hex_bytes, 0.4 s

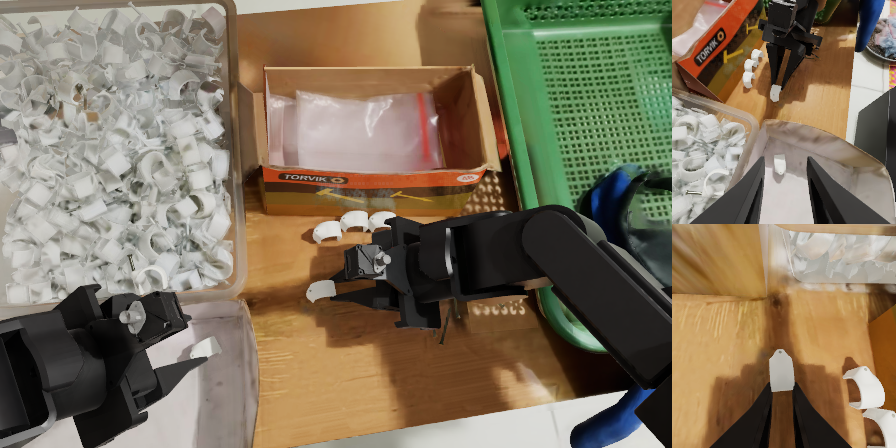R 72 693 150, -74 67 -4, -8 -4 100, 15. L -67 570 76, 66 69 30, 41 0 -91, 32. Camera 709, 9 95 30, 100 -9 0

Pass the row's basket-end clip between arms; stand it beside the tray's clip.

8D47D576F82E839852FFD82A80E8307BE817836AC0
